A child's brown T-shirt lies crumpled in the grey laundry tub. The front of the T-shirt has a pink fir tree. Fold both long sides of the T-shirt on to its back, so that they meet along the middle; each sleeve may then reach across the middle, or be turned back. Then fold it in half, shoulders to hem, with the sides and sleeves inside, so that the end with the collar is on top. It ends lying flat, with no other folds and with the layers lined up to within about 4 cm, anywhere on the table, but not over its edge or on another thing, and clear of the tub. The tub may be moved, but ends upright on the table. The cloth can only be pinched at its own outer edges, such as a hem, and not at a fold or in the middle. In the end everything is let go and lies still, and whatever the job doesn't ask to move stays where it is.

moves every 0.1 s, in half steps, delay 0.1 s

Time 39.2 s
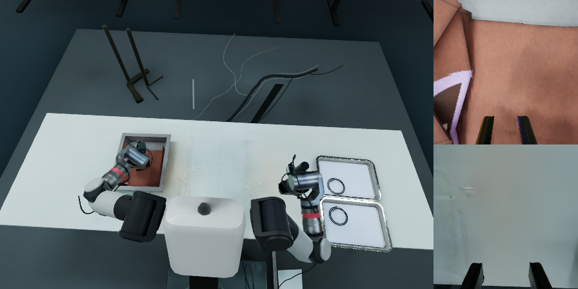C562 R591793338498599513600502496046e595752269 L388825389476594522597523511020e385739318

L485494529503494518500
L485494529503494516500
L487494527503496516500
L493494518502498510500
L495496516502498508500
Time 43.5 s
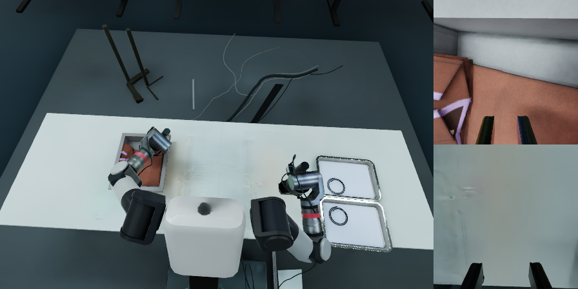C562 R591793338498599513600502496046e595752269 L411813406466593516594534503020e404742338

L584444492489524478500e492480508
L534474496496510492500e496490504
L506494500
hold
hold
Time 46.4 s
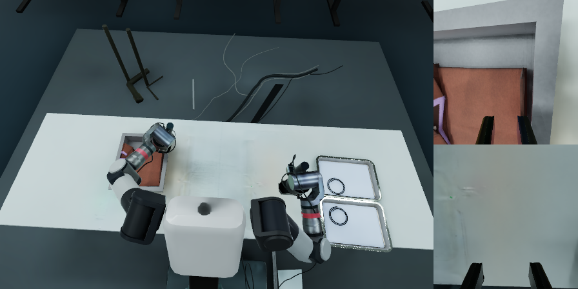C562 R591793338498599513600502496046e595752269 L418813405473595515596528495020e404741340

L502508500
L502508500
L502508500
L502508498
L502508498
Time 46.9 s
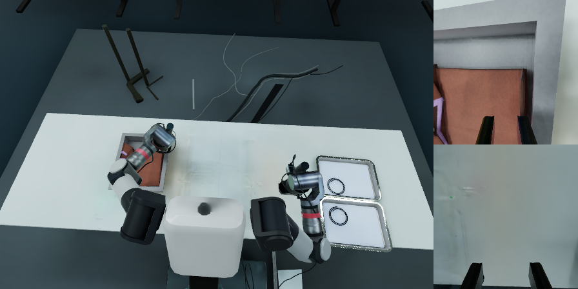C562 R591793338498599513600502496046e595752269 L418814405473595515596528495020e404741339

L502508498
L502508500
L502508500
L502508500
L502506500
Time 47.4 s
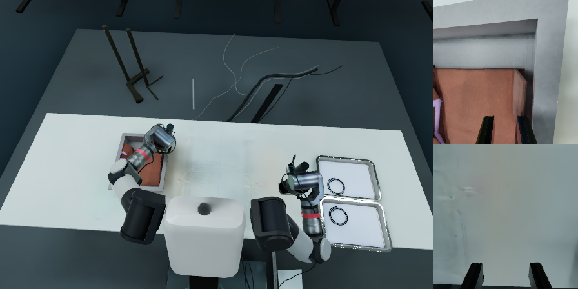C562 R591793338498599513600502496046e595752269 L418815405473595515596528495020e405742339

L500506498
L498504498
L496504498
L496504500
L494504500
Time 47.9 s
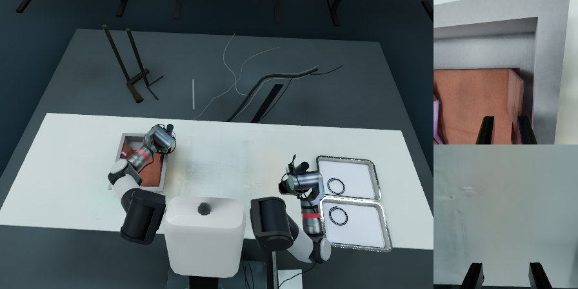C562 R591793338498599513600502496046e595752269 L417816405474595515596527495020e405742339

L494502500
L494502500
L494502500
L492502498
L492504498
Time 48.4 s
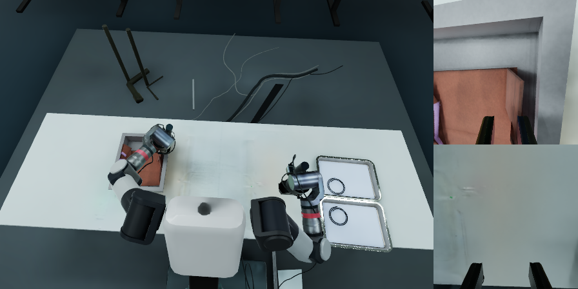C562 R591793338498599513600502496046e595752269 L416816405473595515596528495020e404742339

L494504500
L496502500
L496502500
L494502500
L494502498
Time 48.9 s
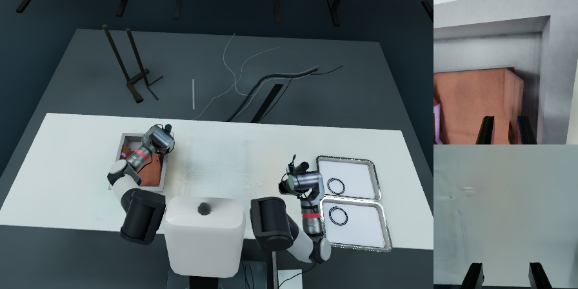C562 R591793338498599513600502496046e595752269 L415817405473595515596528494020e404742339

L494502498
L496504500
L496502500
L494502500
L494502500
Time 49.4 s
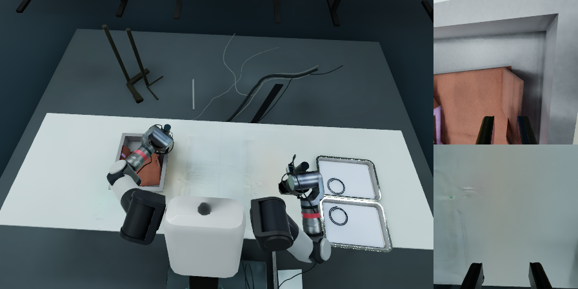C562 R591793338498599513600502496046e595752269 L414817405473595515596528494020e403742339

L494504498
L494504498
L494504498
L494502500
L494502500
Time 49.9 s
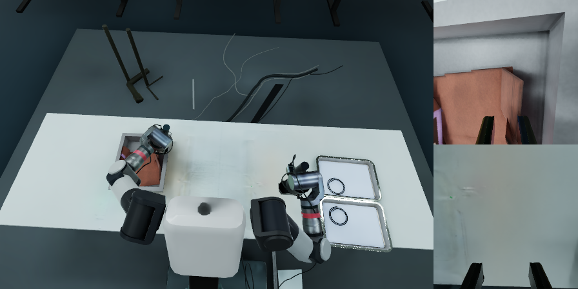C562 R591793338498599513600502496046e595752269 L413817405473595515596528494020e403741338

L494502500
L492504498
L492504498
L492504498
L492504498
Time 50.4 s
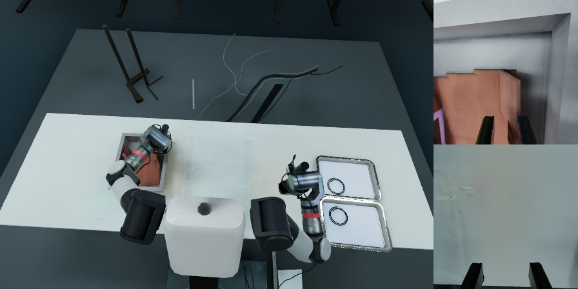C562 R591793338498599513600502496046e595752269 L412818406474595516596527494020e403741338

L490504498
L500500500
hold
hold
hold
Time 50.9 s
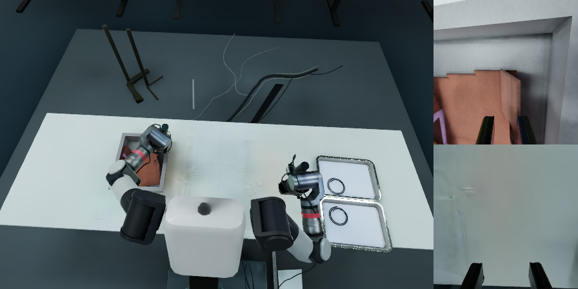C562 R591793338498599513600502496046e595752269 L412817406474595516596527495020e403741338

hold
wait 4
L492496500
L486490501
L482482501
L482480501
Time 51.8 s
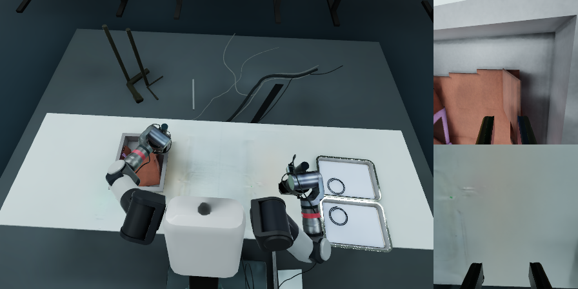C562 R591793338498599513600502496046e595752269 L409816406473595515596528495020e402740338

L490478502
L494472502
L500480504
L500490504
L504496504
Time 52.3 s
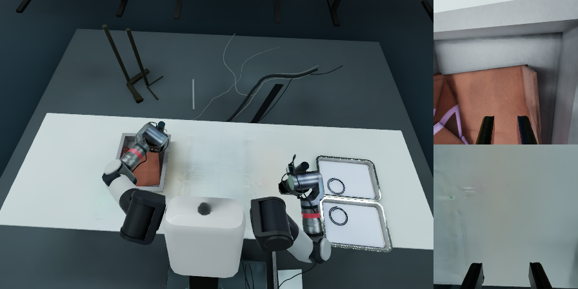C562 R591793338498599513600502496046e595752269 L408812406473595515596528495020e400739338

L504496504
L502496504
L502496504
L502496502
hold
